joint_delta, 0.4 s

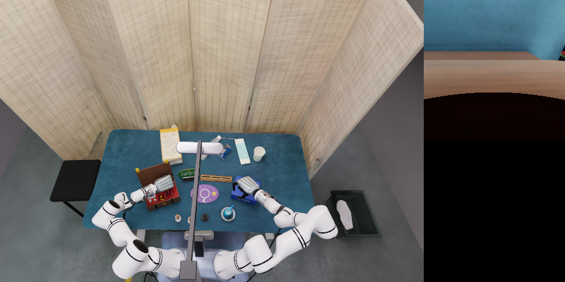R joints 29 -47 19 -114 -88 37 8, 348 -189 203, -27 66 -70, 88 46 9, 34, tips -23 101 115, -42 127 138, -43 79 93, -54 79 74, -68 84 61. L joints -46 -88 0 -48 118 57 16, 464 226 56, 10 0 -100, 36 -93 3, 1, tips 25 101 108, 51 106 129, 49 78 87, 63 78 74, 72 83 55. Camera -123 -33 1402, 56 -2 -83, 0 -100 2

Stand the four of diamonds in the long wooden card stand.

R492505497448517512350496t500500499i500499500r500500500 L491570489401486472524499t500500500i500500500
